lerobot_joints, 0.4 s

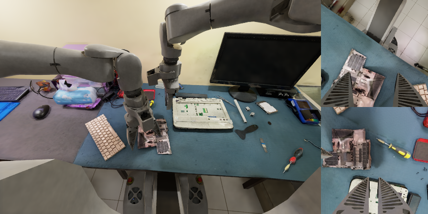R joints 33 -17 -112 -92 43 -56 55, 352 -12 100, 0 1 -100, 99 16 0, 22. L joints -17 56 104 -133 -1 15 -76, 171 91 67, -15 -9 -98, -49 87 0, 119. Base. Head 0 44. Camera -119 24 571, 70 0 -72, 0 -100 -1
{"right_j1.pos": 32.9, "right_j2.pos": -16.6, "right_j3.pos": -111.9, "right_j4.pos": -91.7, "right_j5.pos": 42.7, "right_j6.pos": -56.4, "right_j7.pos": 55.2, "right_grip.pos": 19, "left_j1.pos": -17.0, "left_j2.pos": 56.3, "left_j3.pos": 103.7, "left_j4.pos": -133.0, "left_j5.pos": -1.1, "left_j6.pos": 15.2, "left_j7.pos": -75.7, "left_grip.pos": 99, "forward.pos": 0.0, "left.pos": 0.0, "turn_left.pos": 0.0, "pan.pos": 0.0, "tilt.pos": 44.2}

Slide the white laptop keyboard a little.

{"right_j1.pos": 32.9, "right_j2.pos": -16.6, "right_j3.pos": -111.9, "right_j4.pos": -91.7, "right_j5.pos": 42.7, "right_j6.pos": -56.4, "right_j7.pos": 55.2, "right_grip.pos": 19, "left_j1.pos": -16.9, "left_j2.pos": 56.2, "left_j3.pos": 103.7, "left_j4.pos": -133.0, "left_j5.pos": -1.1, "left_j6.pos": 15.2, "left_j7.pos": -75.8, "left_grip.pos": 99, "forward.pos": 3.8, "left.pos": 19.6, "turn_left.pos": 1.9, "pan.pos": 0.0, "tilt.pos": 44.1}
